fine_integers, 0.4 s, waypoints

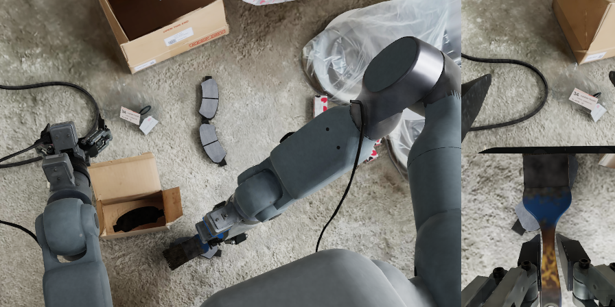R 235 16 50, -5 34 -94, 99 12 -1, 16. L 539 201 225, 80 -15 -59, -17 -99 2, 101. Camera 108 32 1445, 20 -8 -98, -36 -93 0
23487,1583,5021,-19016,-21350,-3237,1610,53931,20098,22504,27091,-2239,13822,10140

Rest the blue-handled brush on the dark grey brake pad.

23494,4744,3828,-19027,-21319,-3341,0,53931,20098,22504,27091,-2239,13822,10140
